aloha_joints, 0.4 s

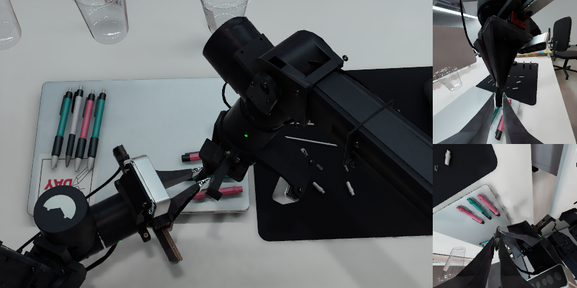R joints 38 116 110 -69 -19 156, 315 22 135, -6 40 -91, -90 38 23, 9. L joints -26 103 23 77 35 13, 310 42 108, 48 -88 -6, -87 -47 -14, 13. Camera -3 4 849, 44 1 -90, -1 -100 -2
[-0.459, 1.806, 0.400, 1.352, 0.619, 0.220, 0.15, 0.666, 2.020, 1.914, -1.205, -0.336, 2.722, 0.10]

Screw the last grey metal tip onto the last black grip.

[-0.464, 1.811, 0.396, 1.360, 0.610, 0.214, 0.28, 0.668, 2.029, 1.914, -1.207, -0.336, 2.725, 0.00]
